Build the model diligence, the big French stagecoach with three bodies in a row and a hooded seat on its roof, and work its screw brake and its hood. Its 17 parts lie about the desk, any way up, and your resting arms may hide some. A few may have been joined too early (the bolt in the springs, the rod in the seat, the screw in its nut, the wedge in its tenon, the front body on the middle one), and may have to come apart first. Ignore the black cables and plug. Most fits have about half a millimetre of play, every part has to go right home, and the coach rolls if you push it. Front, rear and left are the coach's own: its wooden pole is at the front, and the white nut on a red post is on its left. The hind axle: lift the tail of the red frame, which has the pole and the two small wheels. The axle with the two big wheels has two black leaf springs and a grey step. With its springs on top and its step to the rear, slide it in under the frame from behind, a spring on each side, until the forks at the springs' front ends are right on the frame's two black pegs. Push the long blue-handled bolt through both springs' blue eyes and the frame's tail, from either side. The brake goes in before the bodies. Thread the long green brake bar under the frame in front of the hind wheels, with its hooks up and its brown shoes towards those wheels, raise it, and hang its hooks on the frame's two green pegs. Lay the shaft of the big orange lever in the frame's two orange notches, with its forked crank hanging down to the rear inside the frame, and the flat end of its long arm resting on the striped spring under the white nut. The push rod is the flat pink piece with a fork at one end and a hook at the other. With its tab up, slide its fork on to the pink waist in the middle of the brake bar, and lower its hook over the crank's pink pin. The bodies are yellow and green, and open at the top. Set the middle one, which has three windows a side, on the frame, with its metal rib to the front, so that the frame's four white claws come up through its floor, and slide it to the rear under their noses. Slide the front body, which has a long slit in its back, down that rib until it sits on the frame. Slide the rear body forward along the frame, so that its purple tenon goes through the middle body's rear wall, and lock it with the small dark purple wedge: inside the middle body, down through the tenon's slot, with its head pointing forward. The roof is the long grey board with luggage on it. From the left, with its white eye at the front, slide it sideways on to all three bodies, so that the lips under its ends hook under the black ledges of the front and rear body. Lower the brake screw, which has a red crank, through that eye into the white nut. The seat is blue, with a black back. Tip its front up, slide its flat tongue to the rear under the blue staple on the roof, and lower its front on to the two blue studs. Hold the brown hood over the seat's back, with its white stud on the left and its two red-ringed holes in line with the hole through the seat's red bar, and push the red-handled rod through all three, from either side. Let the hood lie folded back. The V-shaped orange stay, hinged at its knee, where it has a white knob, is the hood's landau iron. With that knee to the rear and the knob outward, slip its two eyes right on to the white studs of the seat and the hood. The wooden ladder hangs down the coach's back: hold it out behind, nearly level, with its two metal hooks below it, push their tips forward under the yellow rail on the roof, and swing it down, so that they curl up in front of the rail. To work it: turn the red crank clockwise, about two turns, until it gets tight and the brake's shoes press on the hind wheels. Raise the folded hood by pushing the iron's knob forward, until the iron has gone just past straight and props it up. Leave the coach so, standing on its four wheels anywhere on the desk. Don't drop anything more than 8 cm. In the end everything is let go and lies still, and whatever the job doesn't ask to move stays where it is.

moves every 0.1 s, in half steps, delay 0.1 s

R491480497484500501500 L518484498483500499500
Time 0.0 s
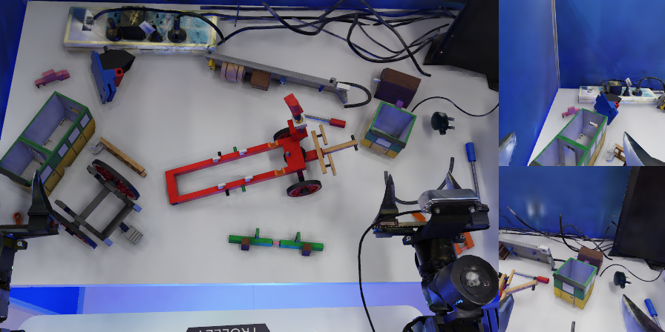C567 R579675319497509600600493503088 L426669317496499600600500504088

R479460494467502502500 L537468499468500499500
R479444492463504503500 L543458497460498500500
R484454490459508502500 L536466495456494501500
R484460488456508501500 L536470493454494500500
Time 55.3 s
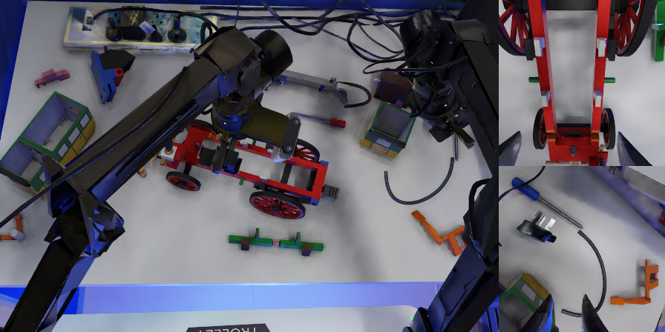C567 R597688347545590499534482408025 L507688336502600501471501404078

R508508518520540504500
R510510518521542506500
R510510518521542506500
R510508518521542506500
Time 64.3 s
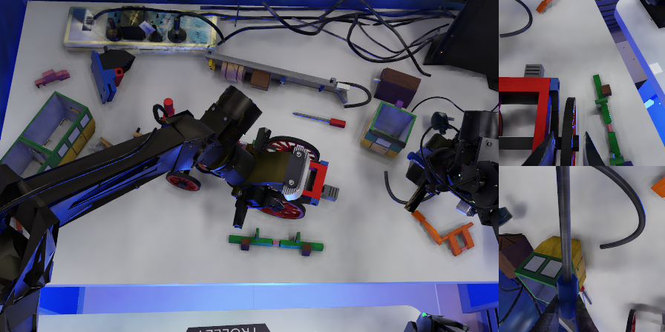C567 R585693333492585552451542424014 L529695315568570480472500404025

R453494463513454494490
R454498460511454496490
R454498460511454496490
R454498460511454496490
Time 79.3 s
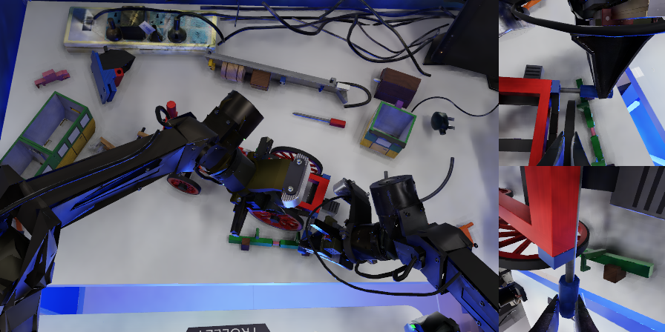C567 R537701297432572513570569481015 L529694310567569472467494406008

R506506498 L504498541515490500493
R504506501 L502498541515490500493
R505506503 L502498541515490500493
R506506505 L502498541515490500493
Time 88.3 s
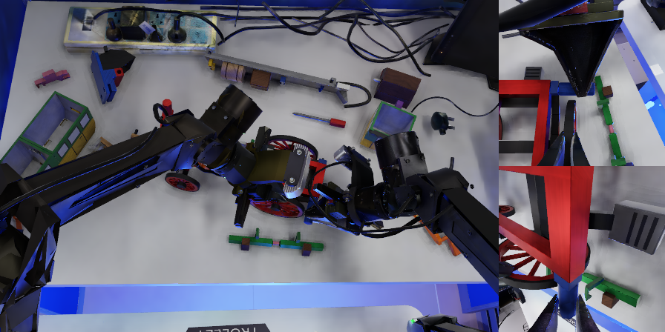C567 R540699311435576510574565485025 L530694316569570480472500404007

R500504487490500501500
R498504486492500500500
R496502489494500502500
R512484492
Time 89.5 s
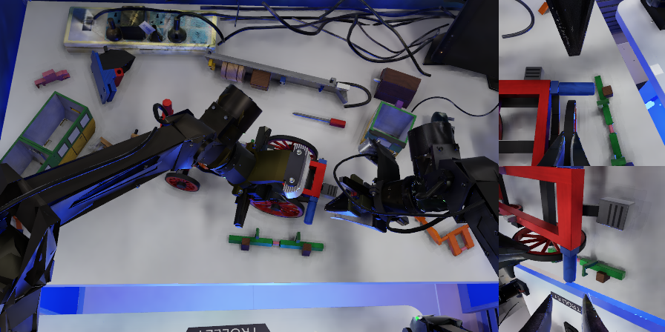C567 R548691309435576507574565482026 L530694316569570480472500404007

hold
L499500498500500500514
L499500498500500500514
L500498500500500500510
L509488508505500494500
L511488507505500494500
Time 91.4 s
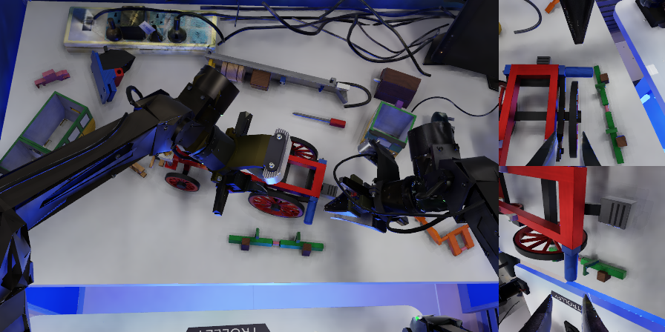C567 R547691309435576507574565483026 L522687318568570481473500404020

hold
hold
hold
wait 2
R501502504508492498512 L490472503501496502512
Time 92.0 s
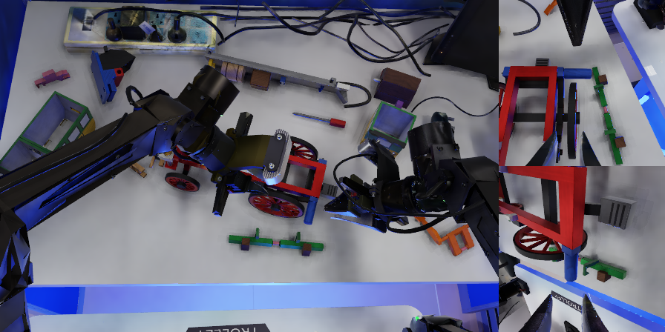C567 R547691309435576507574565483026 L522687318569570480472500404020

R504504507514486498512 L481444506501492502512
R507508508518482497507 L474424512500486500507
R504508507514488498500 L481452512499488503500
R504508507516486497500 L478458511497488505500
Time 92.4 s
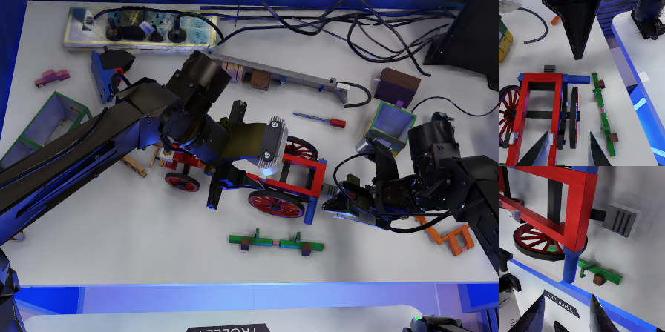C567 R548691310435576508575565495038 L519675319571569484477501403032

R507508508518484497500 L474450510497486505500
R507510508520482496500 L471432513501484502500
R506510506513488496500 L478454511501488502500
R506510506513486496500 L478460511499486504500
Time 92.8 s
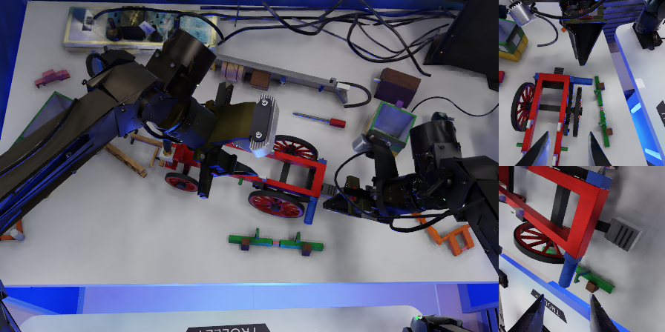C567 R548691311435575510576564510038 L515664320572569488483501401032

R509510508515484495500 L473452513498484507500
R509512508520482496500 L467434517501482504500
R506508506513488496500 L474456512501486502500
R506510506513488496500 L472462511499484504500
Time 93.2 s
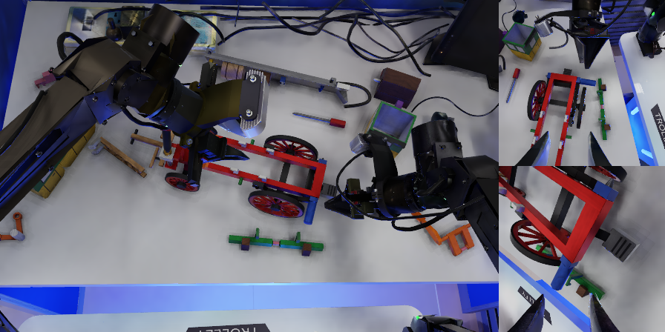C567 R549692312435575511575561523038 L511653322572569494491501400032

R507510508518484497500 L467454515497480505500
R507512510520482496500 L462436518499478504500
R506510506513486496500 L473458515499484504500
R506510506514486498500 L465470515499480504500
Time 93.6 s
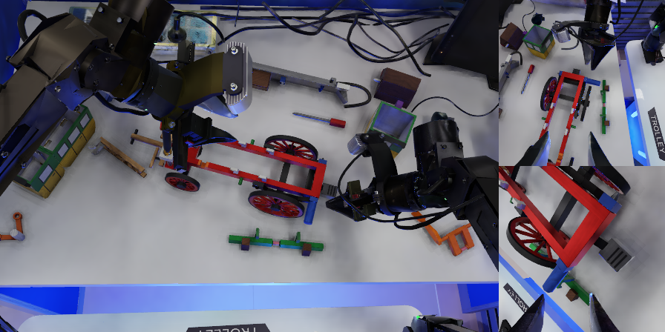C567 R550693314435575512573557537038 L506642323572569501500501400032

R507510508518484497500 L452468521497474505500
R505510509520482496500 L445454526499470503500
R505510509524478497500 L439476527501466502500
R509512510526474496500 L430506530499460504500
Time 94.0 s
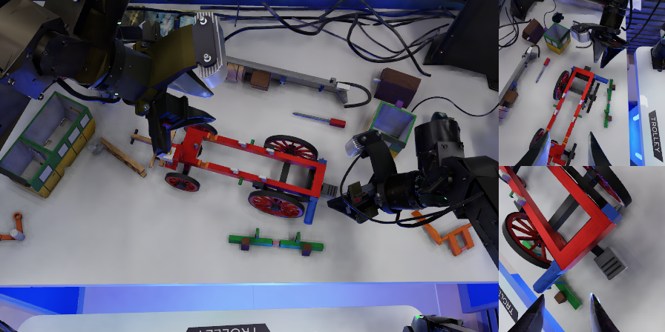C567 R551695315435575515570550552038 L497636326571569511516500401032

R506510506518480498500 L448512529499470504500
R504508507516482499500 L459526530501474502500
R504508507518482498500 L457548528501472502500
R504508507520480498500 L448556533503468501500
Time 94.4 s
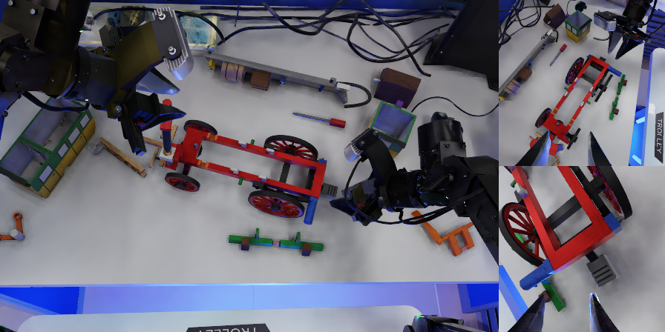C567 R552696317435574516563541566038 L487642329567571521533498405032

R504508507520480498500 L453556536504470501500
R504510507520480498500 L456558535504474501500
R504510507520480498500 L458560532505474503500
R504506505514488498500 L470538526505480503500
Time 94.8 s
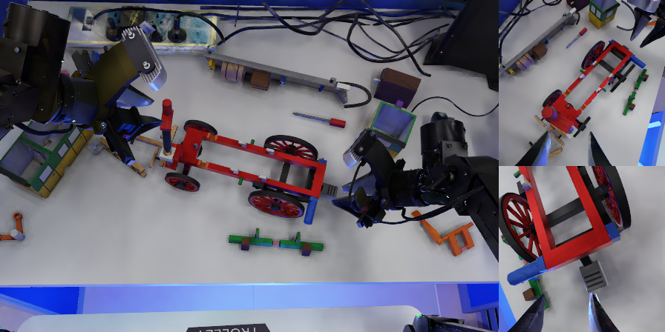C567 R553697318434573517554531578038 L479654332563571531547498412032

R504508507518484498500 L486512521506488500500
R505510509524476497500 L495498516506494500500
R506512511529470497500 L495498512
R507512510530470497500 L495500510
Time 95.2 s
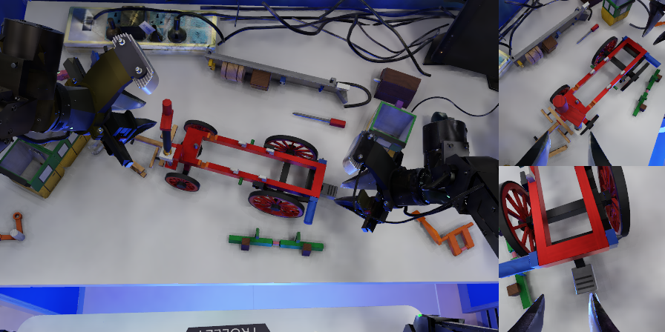C567 R554698320433572518544518588038 L478655333562570535550499413032

R506512511532470496500 L495500510
R501512510532468496500 L495502510
R488522510520480498500 L497502509
R480526509508492500500 L498502507
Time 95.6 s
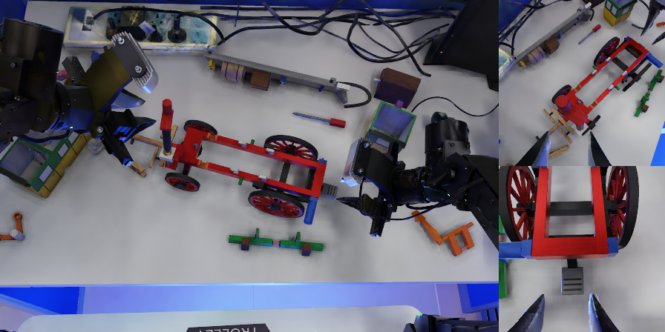C567 R555701322432570520528500596038 L477655334561570536551500414032

R478526509
R490518507
R493518504
R492518502
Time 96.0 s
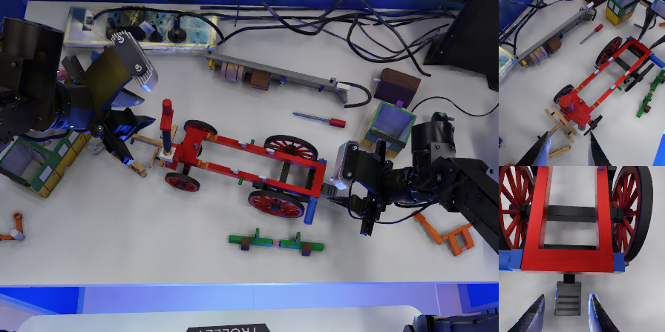C567 R551704324431569520526498597038 L477655335561571537551501414032

R492520502
R493518504
R492518502
R492518502
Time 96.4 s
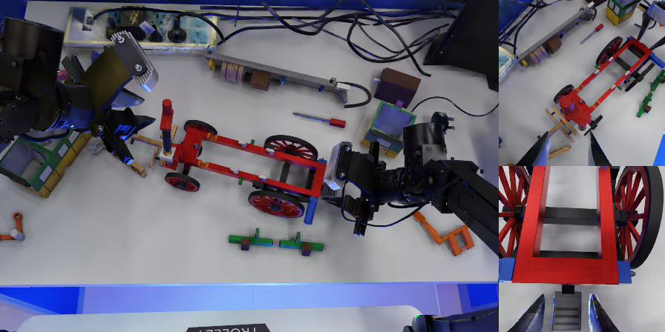C567 R549706324431569520526498597038 L477655335561571537551501414032

R494516502
R501512502
R503510501
R504508499
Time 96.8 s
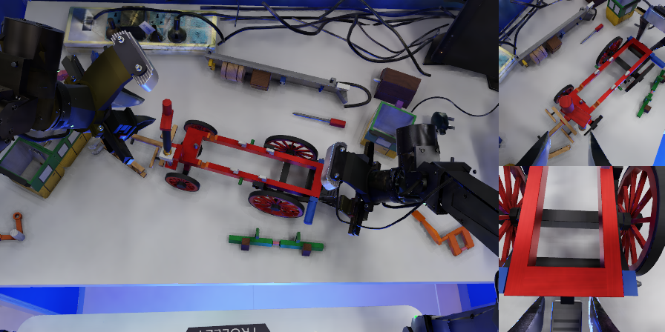C567 R548707324431569520526498597038 L477655335561571537551501414032

R504508499
R504508499
R504506499
R504504499
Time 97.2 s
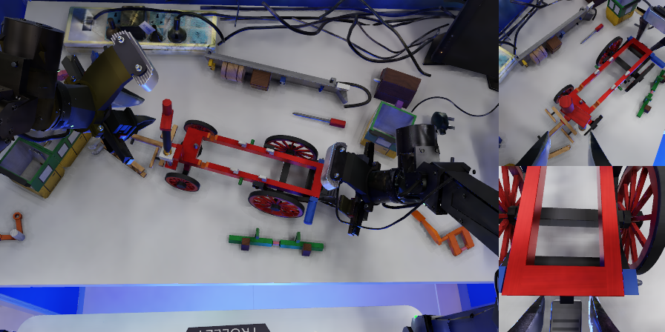C567 R548708324431570520527499596038 L477655335561571537551501414032

R502504499
hold
hold
hold
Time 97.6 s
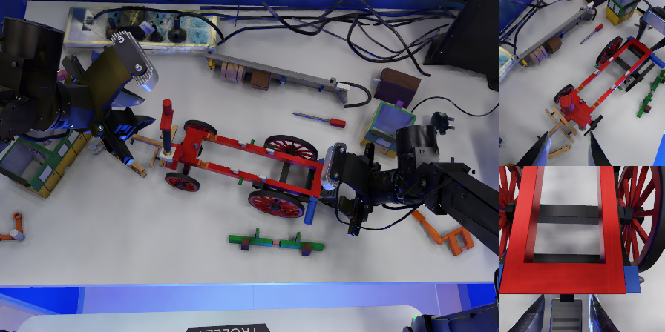C567 R548708324432570520527499596038 L477655335561571537551501414032

hold
R500500500500500500462
R500500500500500500462
R500500500500500500477
R500500500500500500479
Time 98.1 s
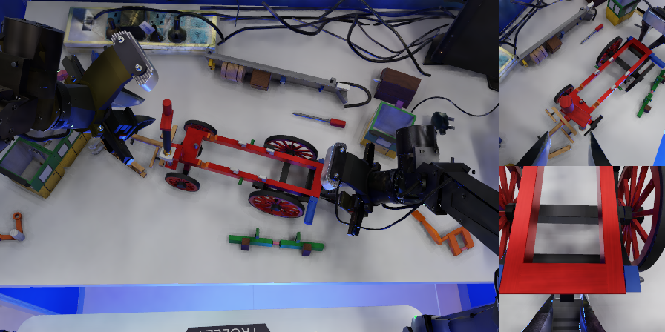C567 R548708324432570520527499596022 L477655335561571537551501414032

R500500500500500500479
R500500500500500500479
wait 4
L509508510
L521518519
L517514514
L516512510
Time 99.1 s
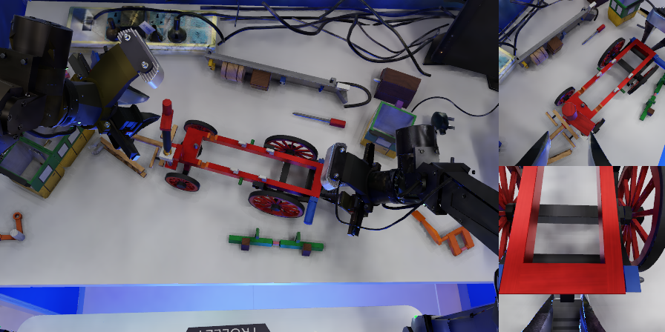C567 R548708324432570520527499596022 L479657337560571537552501414032

L516516512
L516520512
L510514505
L509510503
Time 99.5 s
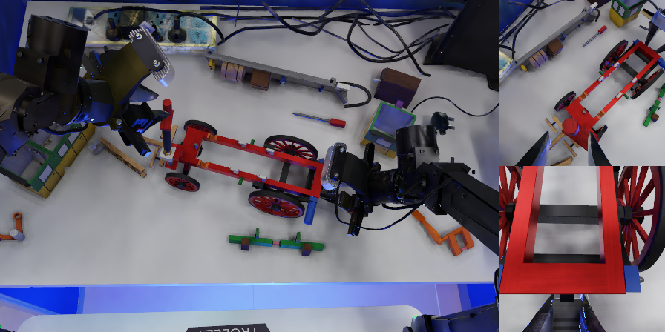C567 R548708324432570520527499596022 L482660339560571537552501414032

L509512503
L510516505
L512514505
L512514505
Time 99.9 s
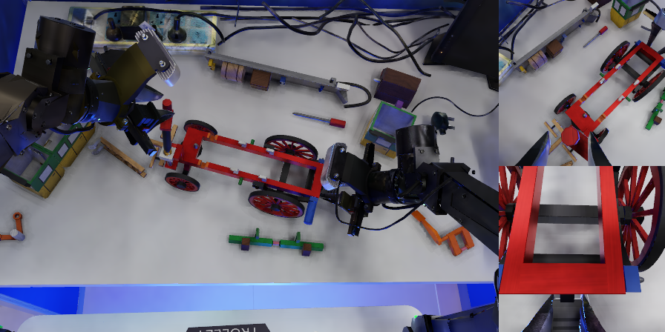C567 R548708324432570520527499596022 L483661340560570537552501414032

L509512501
L504508499
L501504497
L501504497
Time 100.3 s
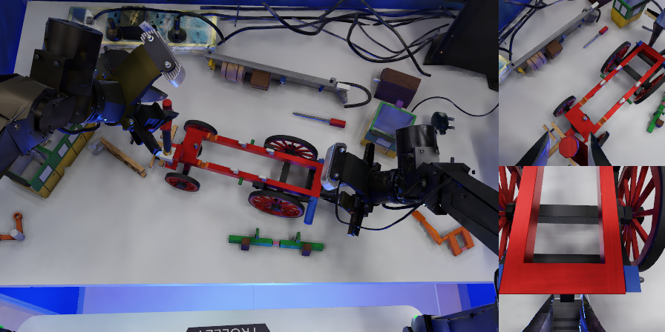C567 R548708324432570520527499596022 L484663341560570537552501414032

L501504497
hold
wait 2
L500500500500500500468
L500500500500500500468
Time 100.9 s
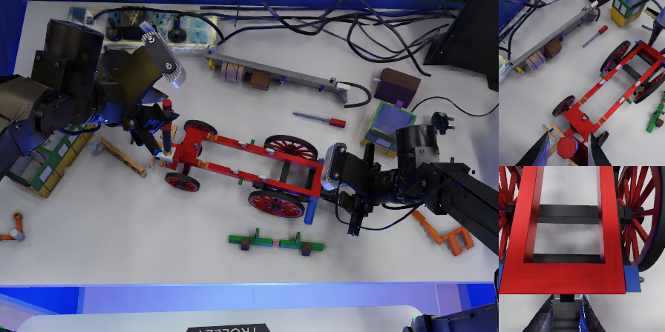C567 R548708324432570520527499596022 L484663341560571537552501414018

L500500500500500500483
L500500500500500500489
L500500500500500500488
L500500500500500500489
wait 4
L488498495
L477498493
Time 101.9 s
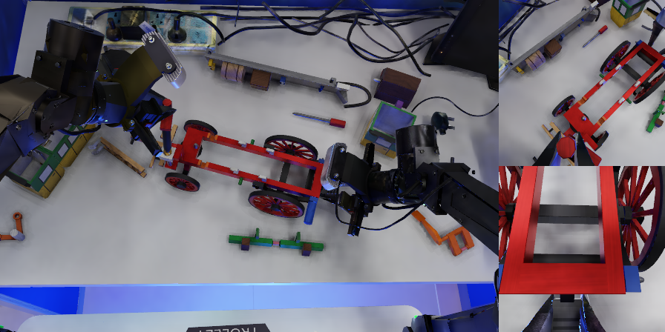C567 R548708324432570520527499596022 L484663340560571537552500414012

L470498484
L470500478
L476500476
L482502476
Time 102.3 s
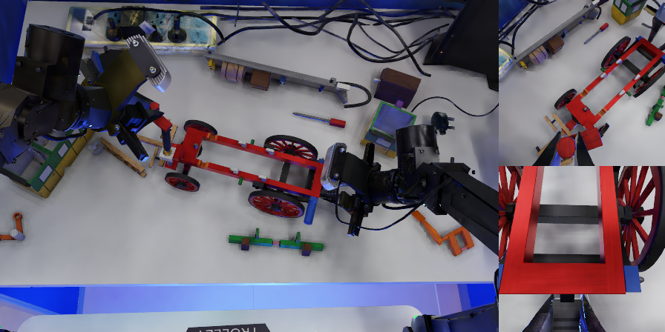C567 R548708324432570520527499596022 L479662338561570537552500415012

L488502474
L490502474
L494504475
L499502475
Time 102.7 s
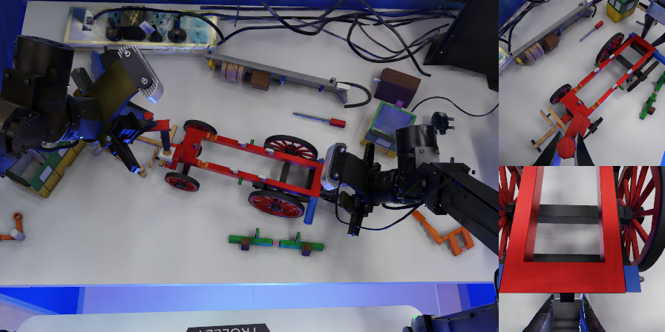C567 R548708324432570520527499596022 L478662333562569537551500414012

L504502478
L507504481
L510504484
L511504488
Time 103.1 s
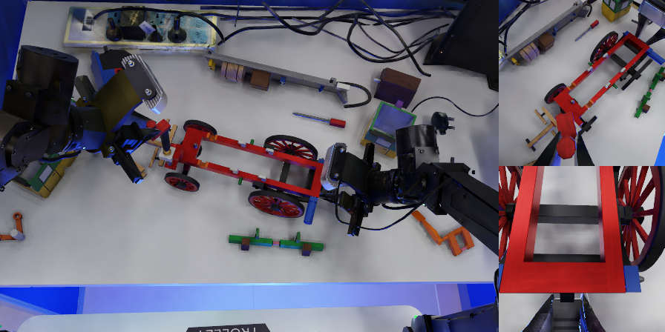C567 R548708324432570520527499596022 L480661331561570538551502414012

L511502488
L512502492
L513502494
L513502496
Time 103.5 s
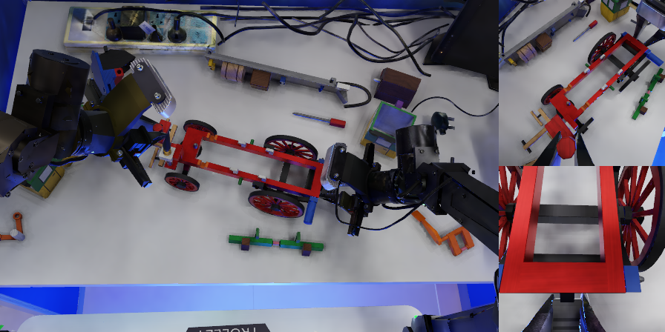C567 R548708324432570520527499596022 L483661330560570538551502414012

L510502497
L504502499
hold
hold
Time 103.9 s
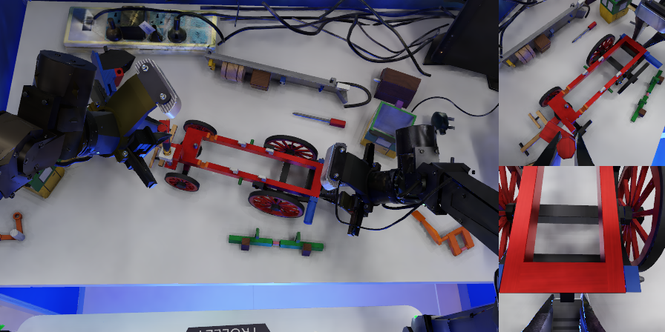C567 R548708324432570520527499596022 L484661330560570538552502414012

hold
L509500501
L516500503
L518500509
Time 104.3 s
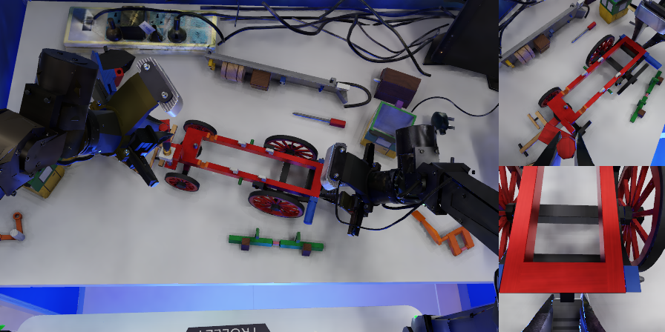C567 R548708324432570520527499596022 L485661330560570537551501414012

L515498514
L510498520
L507498523
L501498523
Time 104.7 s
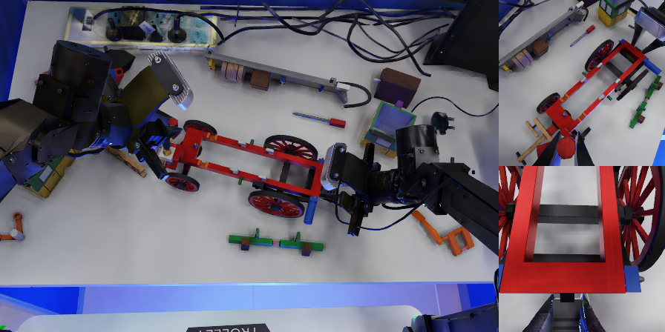C567 R548708324432570520527499596022 L488661332561571536551500414012

L497498524
L489498524
L484498524
L479496519
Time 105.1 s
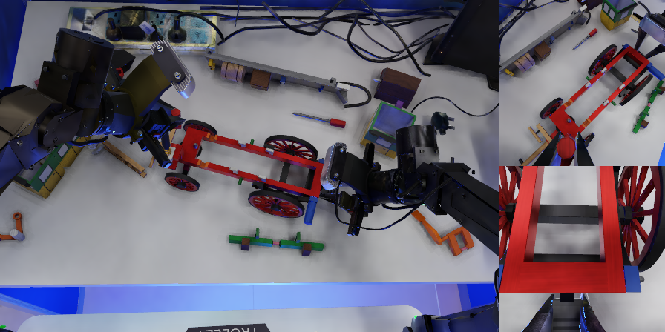C567 R548708324432570520527499596022 L488661336562570535551498414012

L476498516
L474500510
L474502504
L478500496
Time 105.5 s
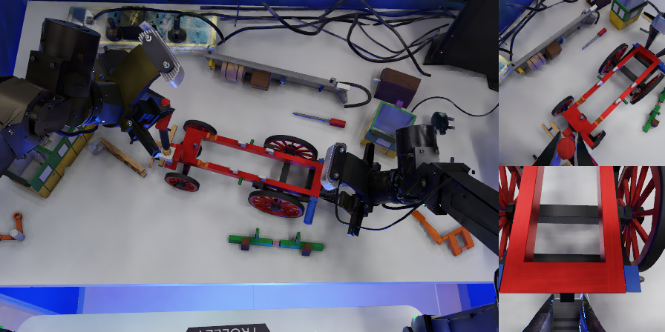C567 R548708324432570520527499596022 L483661340560571538553501415012

L482496491
L483494486
L484494484
L492494488
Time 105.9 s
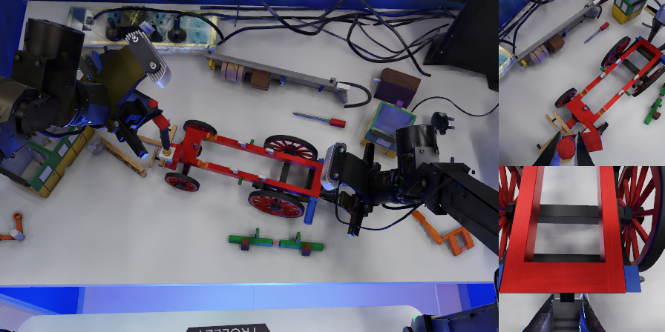C567 R548708324432570520527499596022 L479661338560571537553500415012

L494494487
L493496485
L493496485
L496496487
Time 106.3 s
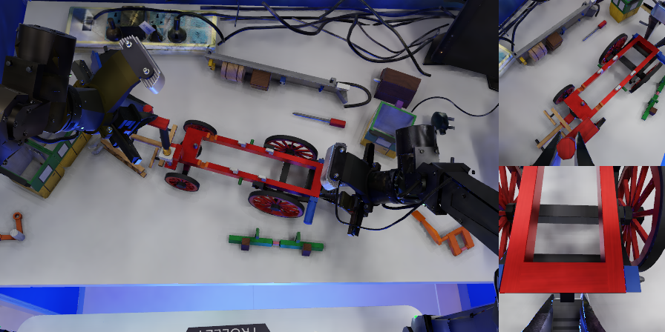C567 R548708324432570520527499596022 L478660336560571537552500415012

L497496484
L497496484
L497498490
L496498495
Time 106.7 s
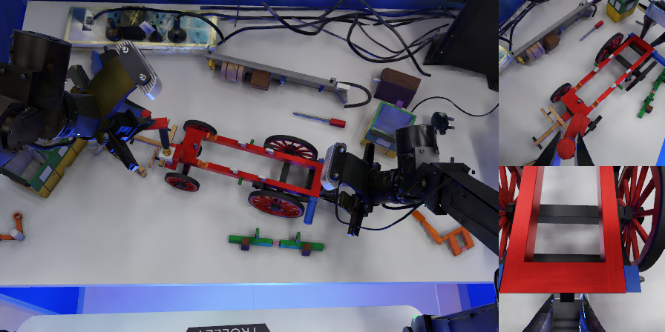C567 R548708324432570520527499596022 L478660334561570537552500414012

L497500497
L497500497
hold
hold
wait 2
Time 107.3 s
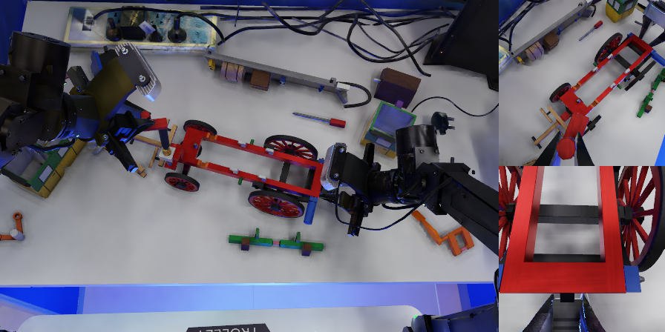C567 R548708324432570520527499596022 L478660334561570537552500414012

hold
L500506500
L500510500
L498508501
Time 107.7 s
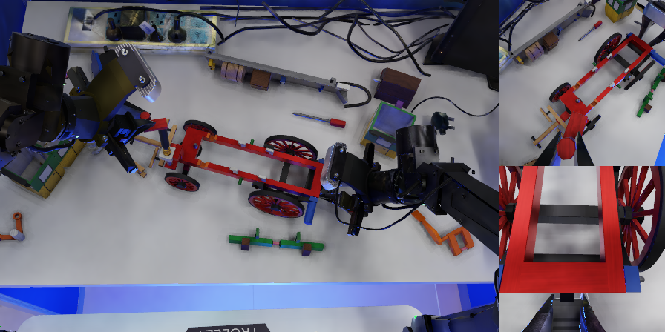C567 R548708324432570520527499596022 L478660333561570536551500414012

L499504503
L499502503
hold
hold
